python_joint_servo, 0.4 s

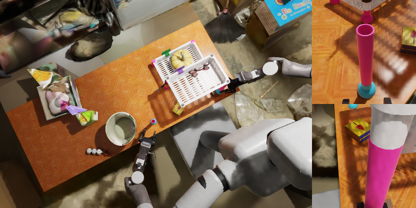R joints 60 71 -107 -107 49 -10 27, 284 -94 88, 9 85 -51, 98 -17 -12, 20. L joints -88 108 147 -100 -49 -34 -26, 255 363 81, 62 -62 -48, -71 -71 0, 44. Camera 280 312 1258, 8 -4 -100, -46 -89 0
right.servo_j([1.040, 1.235, -1.872, -1.875, 0.848, -0.178, 0.473])
right.gripper.move(0.020)
left.servo_j([-1.532, 1.882, 2.564, -1.747, -0.857, -0.598, -0.449])
left.gripper.move(0.044)

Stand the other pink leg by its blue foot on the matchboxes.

right.gripper.move(0.000)
left.servo_j([-1.517, 1.830, 2.587, -1.737, -0.865, -0.622, -0.399])
